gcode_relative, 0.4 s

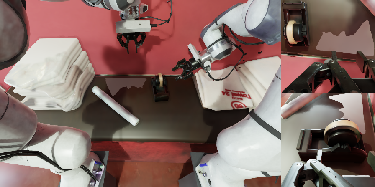R 516 -161 136, -12 82 -56, 99 14 0, 80. L 486 90 329, 1 0 -100, -11 99 0, 38. Camera -117 28 728, 63 3 -78, 2 -100 -2

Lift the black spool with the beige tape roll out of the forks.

T1 G91 G1 X-0.9 Y3.1 Z-4.1 A0.0 B0.0 C0.0 S80.4
T2 G91 G1 X-0.6 Y1.4 Z-1.0 A0.0 B0.0 C0.0 S38.2
